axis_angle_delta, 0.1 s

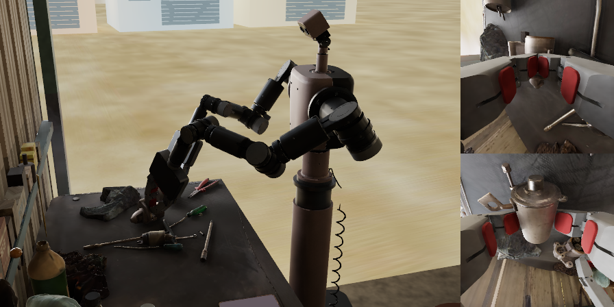R 593 -124 26, 45 28 -85, -58 82 -3, 36. L 622 72 59, 35 -46 -82, -50 65 -57, 11. Base. Camera 471 1687 856, -8 -94 -34, -100 9 0

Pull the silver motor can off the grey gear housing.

right position: 0.0 0.0 0.1; rotation: -0.19 -0.27 0.94 0.1; gripper: 3.6
left position: 0.0 0.0 0.0; gripper: 1.0
